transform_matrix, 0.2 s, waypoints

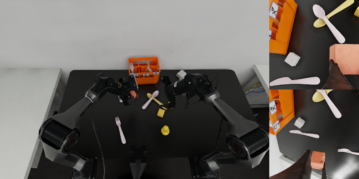R 298 -83 209, 25 47 -85, -91 -18 -37, 100. L 327 64 166, 26 -46 -85, -96 -21 -18, 29. Camera -97 46 880, 54 0 -84, -1 -100 0
right matrix: 0.326 -0.912 0.249 0.298 -0.865 -0.181 0.468 -0.083 -0.382 -0.368 -0.848 0.209; gripper: 0.100
left matrix: 0.094 -0.962 0.258 0.327 -0.863 -0.208 -0.460 0.064 0.496 -0.179 -0.850 0.166; gripper: 0.029

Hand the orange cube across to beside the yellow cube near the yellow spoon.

right matrix: 0.256 -0.948 0.188 0.302 -0.859 -0.134 0.494 -0.059 -0.444 -0.288 -0.849 0.208
left matrix: 0.028 -0.974 0.223 0.318 -0.872 -0.133 -0.472 0.049 0.489 -0.181 -0.853 0.167; gripper: 0.000
